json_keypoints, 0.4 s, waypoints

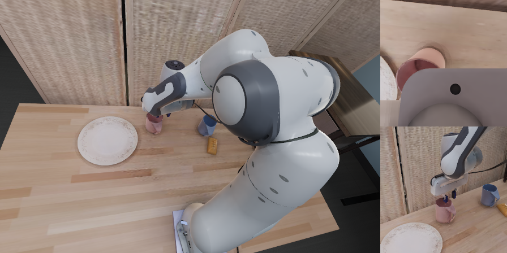R 484 122 115, 0 1 -100, 10 -99 -1, 41. Camera -1 251 804, 49 -30 -82, -16 -95 26
{"arm": {"points": [484.3, 120.8, 234.8, 480.8, 151.9, 115.1, 487.0, 91.5, 114.6]}}

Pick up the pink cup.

{"arm": {"points": [484.9, 120.7, 210.4, 481.6, 151.4, 90.6, 487.7, 91.7, 90.2]}}
